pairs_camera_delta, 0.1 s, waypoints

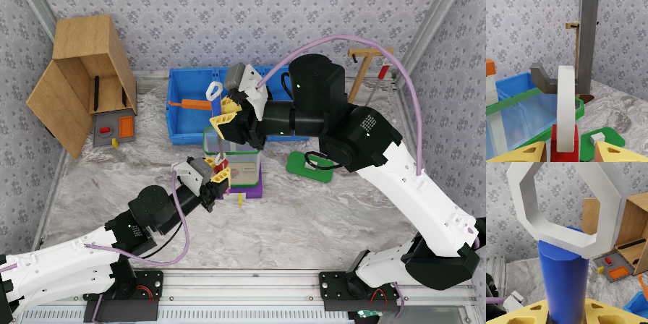R -44 -78 585, -94 -7 34, 23 -86 46, 16. L -48 12 754, 70 -63 35, 72 61 -35, 25. Camera 943, 0 -49 -87

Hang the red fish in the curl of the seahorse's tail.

R: position x=+0 y=+0 z=+0 rotation rx=+0.5 ry=+0.2 rz=-0.5 grip=-16 | L: position x=+0 y=+0 z=+1 rotation rx=-0.3 ry=-0.5 rz=+0.2 grip=-18
